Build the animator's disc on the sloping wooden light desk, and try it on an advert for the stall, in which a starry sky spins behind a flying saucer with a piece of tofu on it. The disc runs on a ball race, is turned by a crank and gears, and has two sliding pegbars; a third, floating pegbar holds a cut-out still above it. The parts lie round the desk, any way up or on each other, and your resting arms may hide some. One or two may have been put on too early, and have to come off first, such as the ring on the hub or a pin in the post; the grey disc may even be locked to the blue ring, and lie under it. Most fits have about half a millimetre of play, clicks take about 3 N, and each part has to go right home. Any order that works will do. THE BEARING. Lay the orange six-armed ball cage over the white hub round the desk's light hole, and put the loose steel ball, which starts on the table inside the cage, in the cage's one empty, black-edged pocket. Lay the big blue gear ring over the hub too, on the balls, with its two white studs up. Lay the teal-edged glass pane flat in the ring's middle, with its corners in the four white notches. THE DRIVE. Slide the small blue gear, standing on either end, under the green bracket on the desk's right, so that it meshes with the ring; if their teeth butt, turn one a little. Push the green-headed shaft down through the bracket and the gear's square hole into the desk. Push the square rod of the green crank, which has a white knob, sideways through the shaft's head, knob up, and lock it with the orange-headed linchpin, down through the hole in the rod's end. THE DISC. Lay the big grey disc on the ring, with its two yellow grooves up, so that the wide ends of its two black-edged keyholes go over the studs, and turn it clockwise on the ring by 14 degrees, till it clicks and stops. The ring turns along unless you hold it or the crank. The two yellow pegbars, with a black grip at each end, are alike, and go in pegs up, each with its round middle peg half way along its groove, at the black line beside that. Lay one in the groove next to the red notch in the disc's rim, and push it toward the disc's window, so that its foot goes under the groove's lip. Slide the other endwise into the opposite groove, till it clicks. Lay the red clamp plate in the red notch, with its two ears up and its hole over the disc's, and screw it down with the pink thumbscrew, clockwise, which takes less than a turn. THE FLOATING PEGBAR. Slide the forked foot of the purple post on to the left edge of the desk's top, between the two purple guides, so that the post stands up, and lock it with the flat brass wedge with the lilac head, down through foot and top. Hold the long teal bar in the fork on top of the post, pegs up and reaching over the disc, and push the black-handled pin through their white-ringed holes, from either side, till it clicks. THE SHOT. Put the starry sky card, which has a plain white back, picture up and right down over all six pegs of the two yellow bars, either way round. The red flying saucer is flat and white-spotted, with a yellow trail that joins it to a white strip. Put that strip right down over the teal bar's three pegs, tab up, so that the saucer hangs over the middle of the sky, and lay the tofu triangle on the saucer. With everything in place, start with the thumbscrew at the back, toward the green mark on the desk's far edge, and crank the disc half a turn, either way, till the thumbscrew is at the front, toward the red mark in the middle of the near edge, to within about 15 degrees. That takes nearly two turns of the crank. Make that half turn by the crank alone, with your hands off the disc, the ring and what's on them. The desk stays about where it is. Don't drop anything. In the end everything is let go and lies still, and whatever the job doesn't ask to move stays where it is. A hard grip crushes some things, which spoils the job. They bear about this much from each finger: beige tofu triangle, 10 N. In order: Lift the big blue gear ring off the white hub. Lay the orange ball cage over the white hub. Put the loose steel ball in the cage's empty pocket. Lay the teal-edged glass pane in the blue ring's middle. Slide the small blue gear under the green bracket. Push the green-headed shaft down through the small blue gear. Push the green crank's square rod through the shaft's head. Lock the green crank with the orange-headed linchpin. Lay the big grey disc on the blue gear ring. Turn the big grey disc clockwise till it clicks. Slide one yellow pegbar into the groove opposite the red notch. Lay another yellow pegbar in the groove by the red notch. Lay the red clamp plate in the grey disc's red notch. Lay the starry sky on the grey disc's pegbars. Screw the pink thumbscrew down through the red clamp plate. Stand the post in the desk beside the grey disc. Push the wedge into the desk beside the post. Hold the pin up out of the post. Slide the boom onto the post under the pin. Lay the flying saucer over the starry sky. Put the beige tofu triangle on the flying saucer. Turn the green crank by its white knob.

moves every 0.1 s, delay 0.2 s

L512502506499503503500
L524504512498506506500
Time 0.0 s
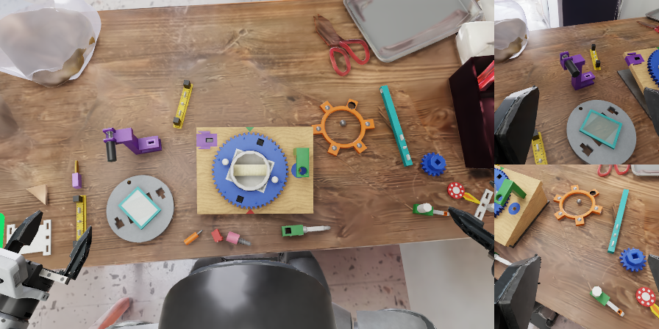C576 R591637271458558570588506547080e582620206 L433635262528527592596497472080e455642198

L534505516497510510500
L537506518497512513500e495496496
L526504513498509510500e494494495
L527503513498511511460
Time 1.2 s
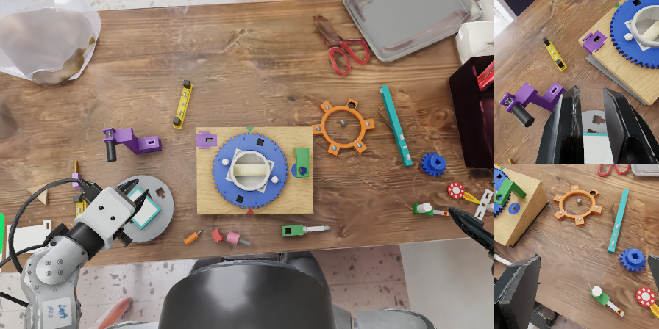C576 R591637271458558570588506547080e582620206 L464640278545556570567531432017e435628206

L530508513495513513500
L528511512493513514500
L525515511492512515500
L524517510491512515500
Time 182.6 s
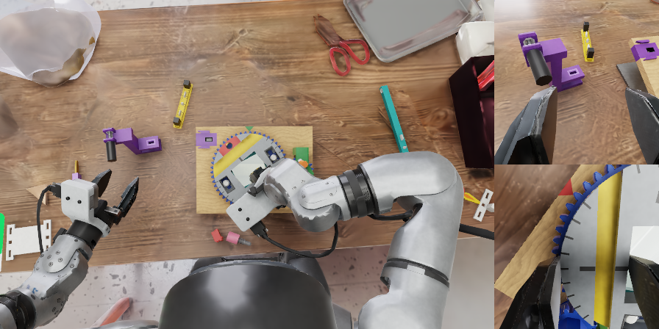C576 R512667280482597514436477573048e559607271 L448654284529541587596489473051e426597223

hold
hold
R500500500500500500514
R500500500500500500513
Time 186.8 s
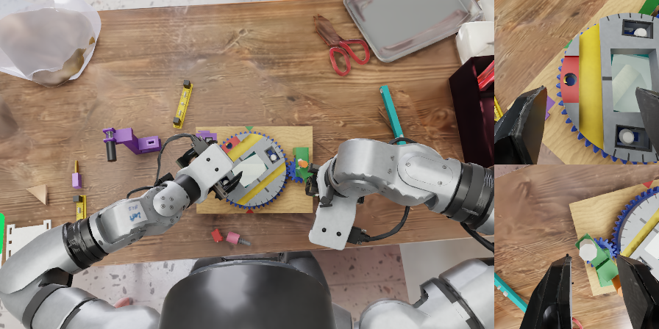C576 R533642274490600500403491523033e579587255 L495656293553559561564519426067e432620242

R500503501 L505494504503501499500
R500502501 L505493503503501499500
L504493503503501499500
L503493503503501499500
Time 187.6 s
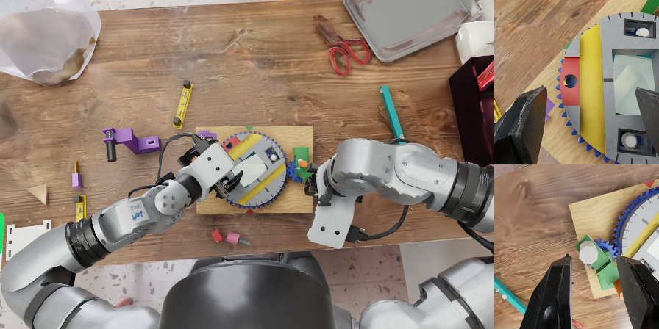C576 R533643275490600499403491524033e578587255 L495656293553558562564520426067e433621242

L501498501
hold
hold
hold
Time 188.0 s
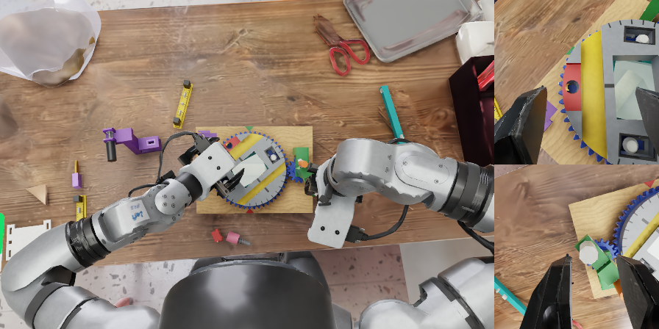C576 R533643275490600499403491524033e578587255 L496655294554557562564521426067e433621242

hold
R501505502 L502505502
R502510504 L502509504
R502509504 L501510505
R501508504 L500510504
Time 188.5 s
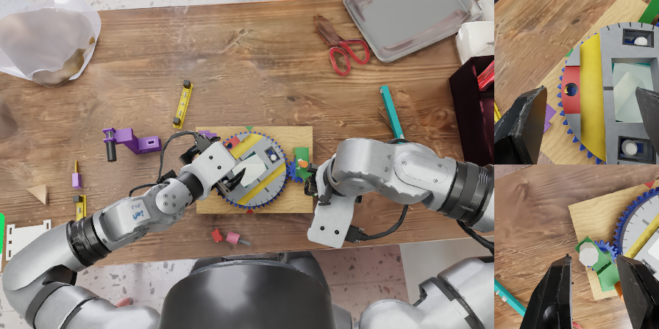C576 R533645275490599498404491525033e578588255 L497656295554557562564520426067e433621243

R500507502 L501510503
R501507502 L501509503
R501506502 L500509502
R500504502 L499507501
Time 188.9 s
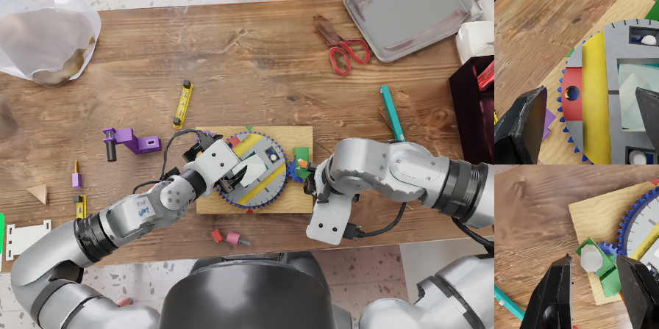C576 R533648276490599498404491525033e578589256 L497658296554557562564521426067e434623243

R500503501 L500507501
R500504501 L500507501
R500505501 L501507501
R500503501 L500506500
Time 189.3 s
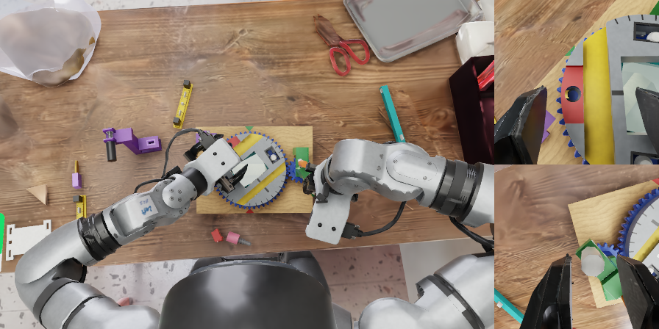C576 R533649276490599498404490525033e578590257 L498660297554557562564521426067e435624244

L500504500
L499503499
L499503499
R500500501501500500468 L500503499500499500460
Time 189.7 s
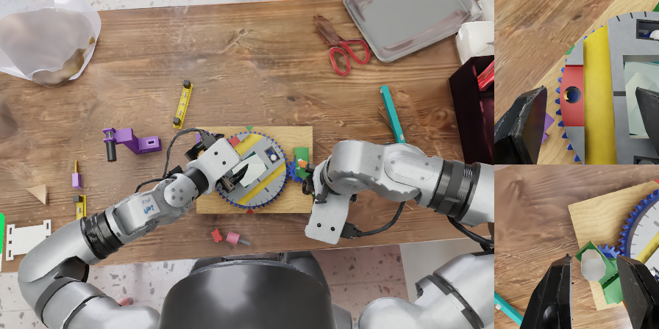C576 R533650276490599498404490524033e578590257 L498661297554557562564521426067e436625244

R500500501501500500468 L500502499500499501460
R500500500500500500482 L499502500500499501460
R500500500500500500485 L499501500500500501460
R500500500500500500485 L499501500500500500460
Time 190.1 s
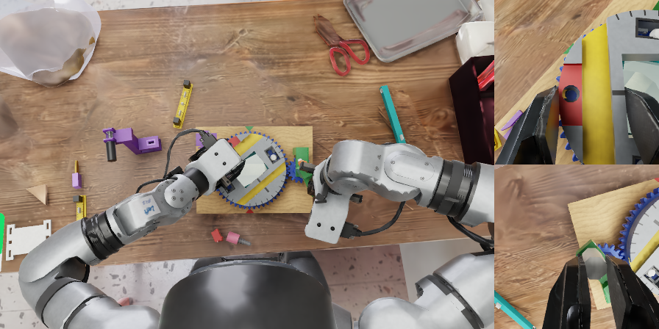C576 R533650276490599499404490525015e578590257 L498661297554557562564521426048e436625244

R500500500500500500485 L499501500500500500460
hold
hold
hold
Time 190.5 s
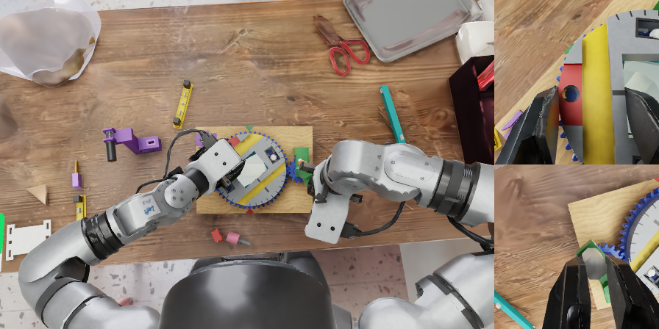C576 R533650276490599499404490525015e578590257 L498661297554557562564521426048e436625244

hold
L502500500500505502490
L504500501499510503490
L506500501499513503490
L506500501499513503490
L505500501500513503490
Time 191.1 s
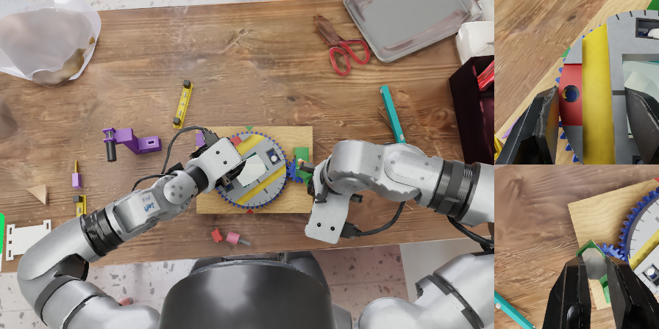C576 R533650276490599499404490525015e578590257 L499661298558558557556522420048e436623245

L505500501500512503490
L504499501500510503490
L503499502500508502490
L504499501499507501490
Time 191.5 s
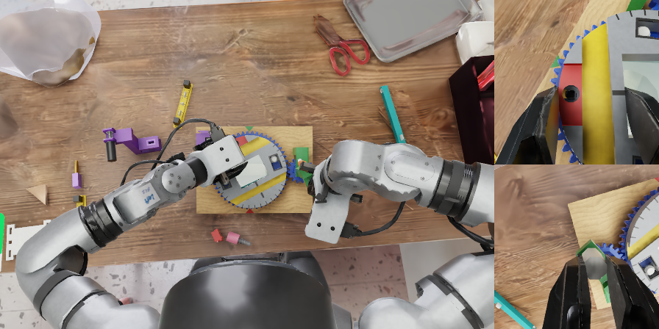C576 R533650276490599499404490525015e578590257 L501661298563561548543524413048e436621248

L504499500499507501490
L503500500500505501490
R498501499 L502500499
R498501498 L502499499
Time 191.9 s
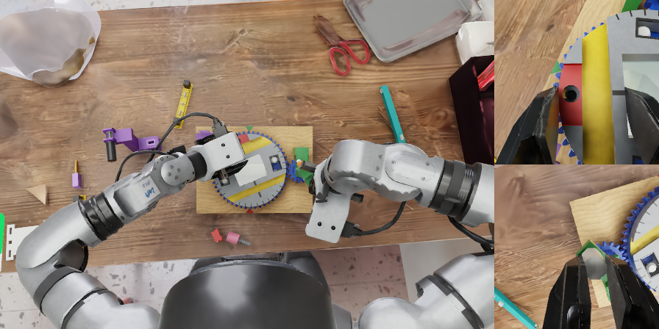C576 R534650277491600500404491526015e578590257 L501661298566562544537524410048e437621249

R497501498 L502499499
R497501498
R497501499 L502500499
R497501499 L502500499
R497501499
R497501498499499502517 L502499499499501500521
R497501498499499502517 L502500499499501500520
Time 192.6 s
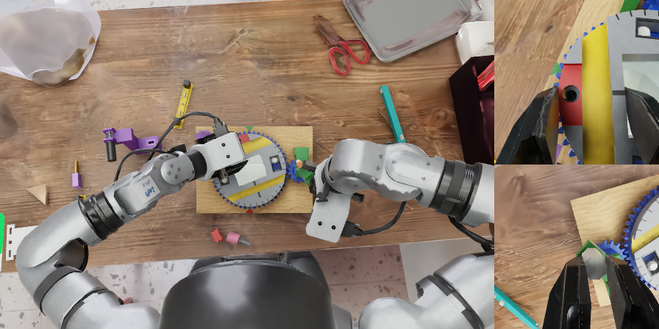C576 R534650277491600500404491526015e578590257 L501661298566562543536525410048e437620249

R498501498499499501513 L501499500500500499516
L500497503
L500496502
L499498502
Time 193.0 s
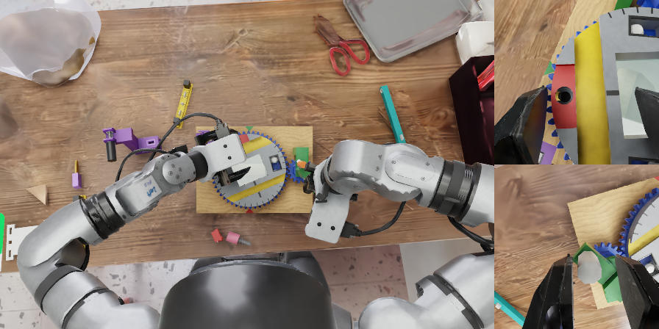C576 R533650276489599499404490525031e578590257 L502661298566562541534524409066e437621249

L500498501
hold
hold
hold
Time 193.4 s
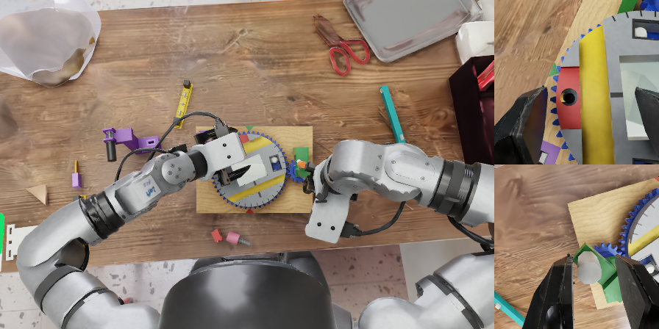C576 R533650276489599499404490525031e578590256 L502661298566562543535525410066e436619249

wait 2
R500487498 L496489494
R501474497 L493477488
R502471495499507504500 L485474490495493501500
R504477493497513507500 L481476496492487501500
R507487494496518508500 L477487504489483502500
R506494496497520508500 L476496509488481502500
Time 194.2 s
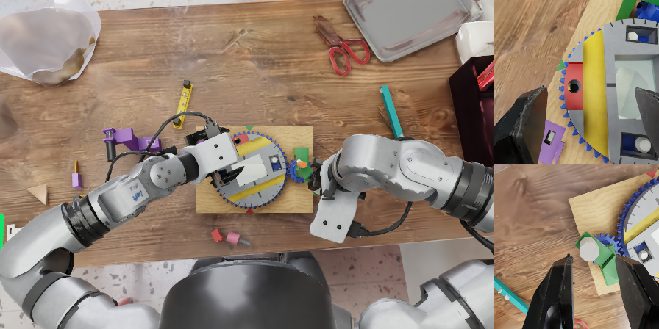C576 R535643276487599499406488533031e580587252 L496653296561564546542522412066e434615247

R507499497497521508500 L476503513488480502465
R507502497497521509500 L474506516488479502465
R507504498496521509500 L475507516488479502479
R507505498496521508500 L475508517488479503500
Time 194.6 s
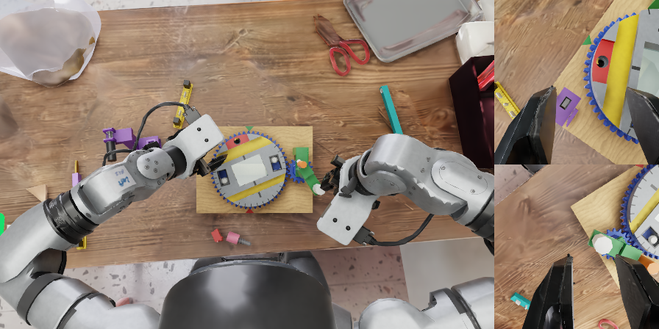C576 R539641274478598501418481555031e583585245 L488652300548572549561513422035e433613248

R508505498496521508500 L475510517488479503500e510507511
R509506497496521508500 L475512518488479503500e511508512
R508507497496521509500 L474512519488479502500
R508508498496522509500 L473514519488479503500
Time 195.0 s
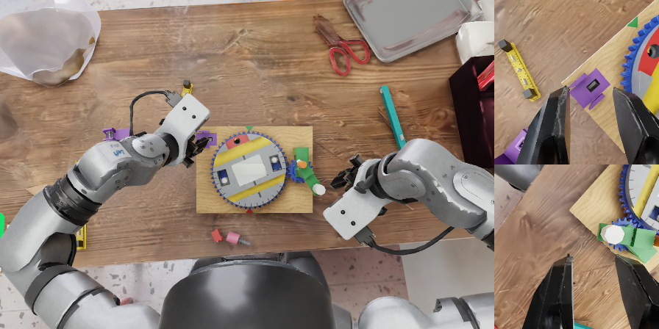C576 R543643274470595503437477574031e585584238 L480656305534580549578505438032e436614252

R509508498496522509500 L474515519489479503500
R509508498496522508500 L475518519488479503500
R510509499496522508500 L477521517489481503500
R511510499496522508500 L478521515490482503500
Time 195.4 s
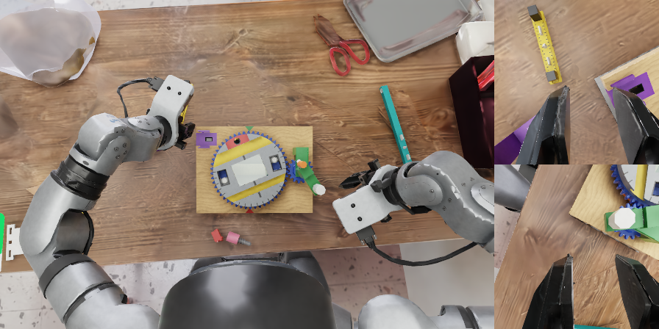C576 R546646273462592508461475589031e586583233 L472661312519587545591501459032e442615257

R512510499496522508500 L481522513493486503500
R511509499496522508500 L483522513494489503500
R511510498496522509500 L489523511497493503500
R512511498496522509500 L492523509499496503500
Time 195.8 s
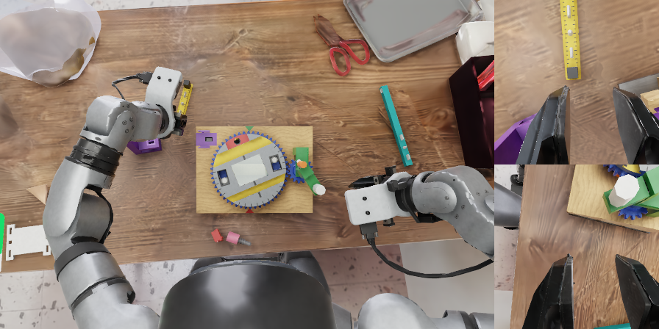C576 R550649273457589515487477596031e586583230 L467669316511592537597498475032e447616262

R513511498496522509500 L495514505
R513511499496523508500 L495506502
R514511498496523508500 L496501501
R515512498496523508500 L497500501
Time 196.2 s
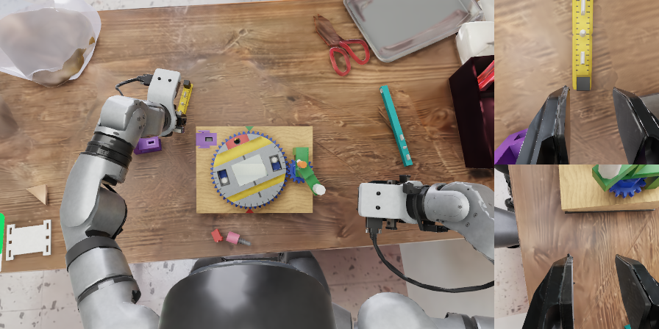C576 R554653272453585523514481597031e586582228 L466674318509593537598499479032e451617263

R516513498497523508500 L497500501
R517514498497522508500 L498500501
R516513498497520508500 L498499501
R515512498497517507500 L499499502
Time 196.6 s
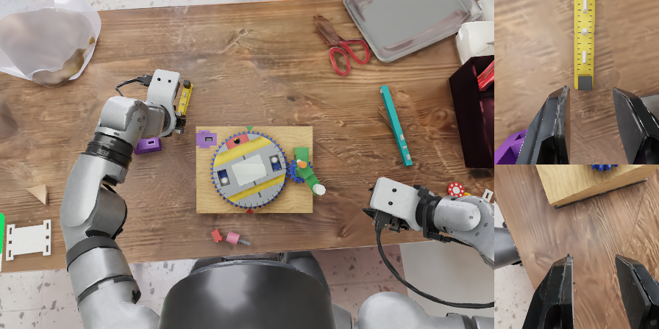C576 R559658272453582533540487591031e586583228 L465675318508593536598500479032e451617263

R511508498498512504500
R510507498498509503500
R509507497498508502500
R509507497498508502500
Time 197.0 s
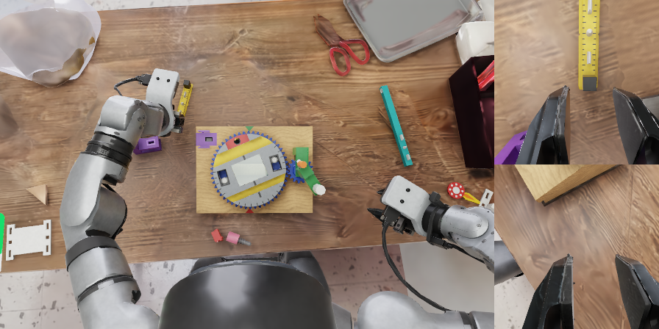C576 R563661272453580538554492584031e586584230 L464674318507593537598501479032e451617264

R508506497498506502500
R508505497498504501500
R508505497499503501500
R507505496499503501500
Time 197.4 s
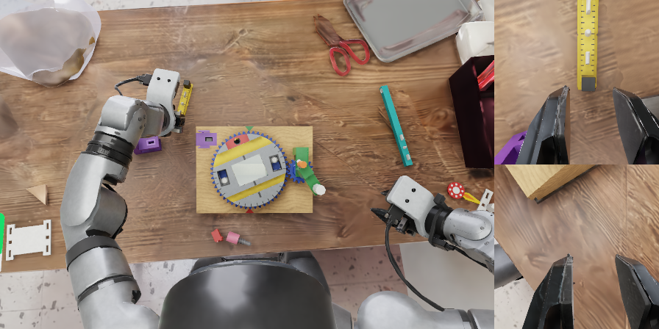C576 R565663272454579540559493581031e586585231 L465674318508593537598500479032e451617264

R507505496498504501500
R507504496498504501500
R505504496498503500500
R503503496
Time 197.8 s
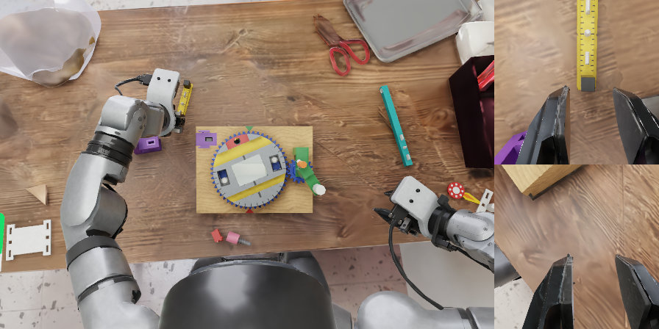C576 R567664272454579541560494579031e587586231 L465674318508593537598500479032e451617264

R502502496
R502502496
R502502496
R502502497
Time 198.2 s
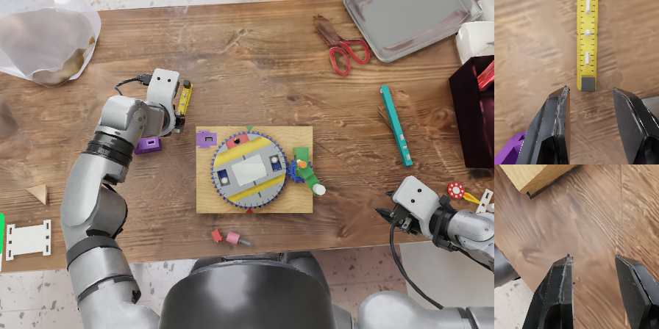C576 R567664272454579541561494579031e587586232 L465674318508593537598500479032e451617264

R502501498
R502500499
R501500499
hold
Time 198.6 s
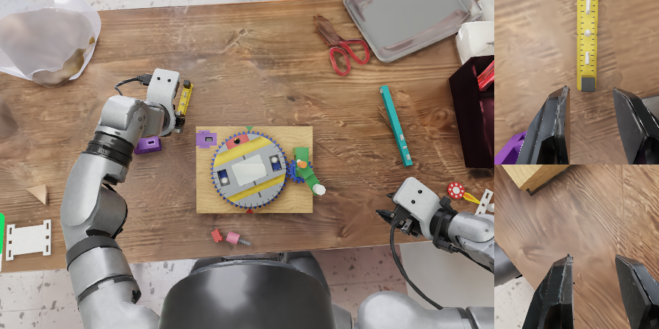C576 R568664271455580541562495579031e587586232 L465674319508593537598500479032e451617264

hold
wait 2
L500505501
L500510502
L499510501
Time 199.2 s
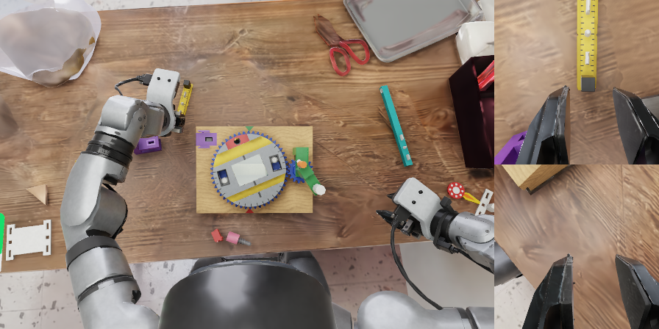C576 R568664271455580540562495578031e587586231 L465675319508593537598500479032e452617264

L498509501
L499509500
L498510499
L498509500
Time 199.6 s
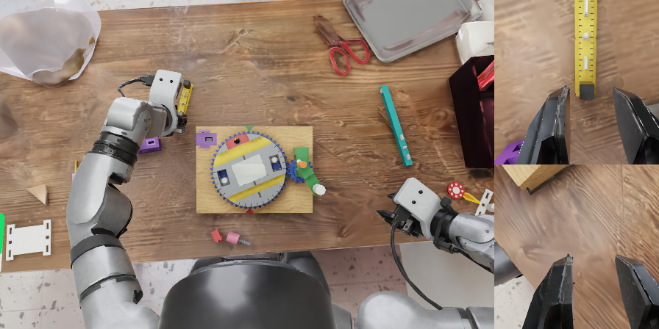C576 R568664271455580541562495578031e587586231 L465677320508593537598500479032e453618264

L498507499
L498507499
L498507499
L498508499
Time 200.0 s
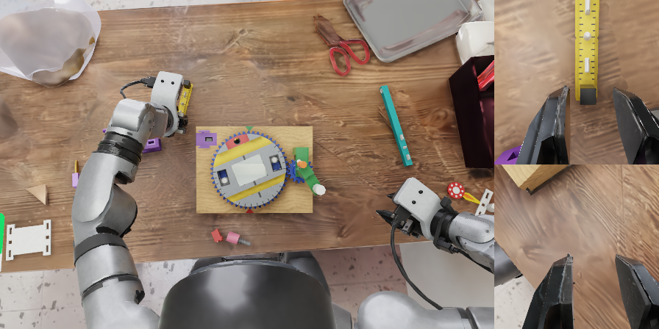C576 R568664271455580541562495578031e587586231 L466679320508592537598500479032e454618265

L498506499
L498505498
L498503498
L498503498
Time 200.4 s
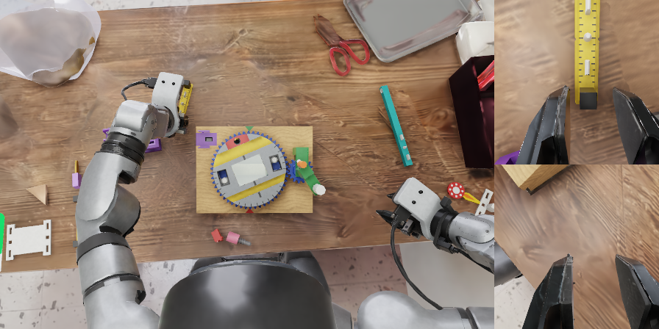C576 R568664271455580541562495578031e587586231 L465680320508592537598500479032e455619265

L499503498499500500468
L499503498499500500468
L499502499500500500483
L499501499500500500489
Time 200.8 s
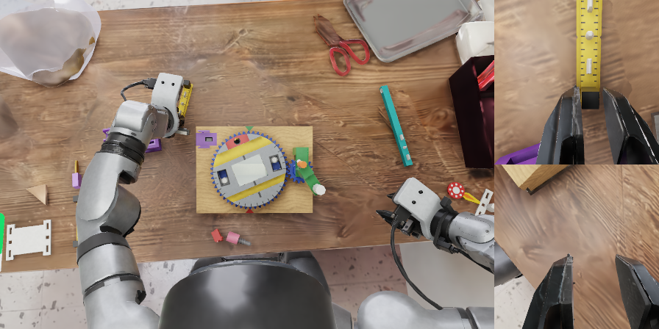C576 R568664271455580541562495578031e587586231 L465681320508592537598500479012e455619265

L499501499500500500489
L499501498499500500489
hold
L499501499
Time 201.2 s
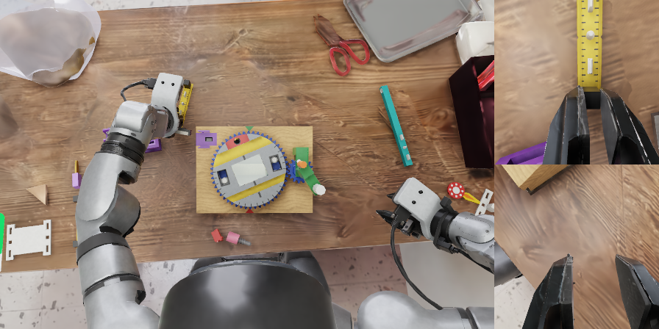C576 R568664271455580541562495578031e587586231 L465681320508592537598500479012e455619265

hold
hold
hold
hold
hold
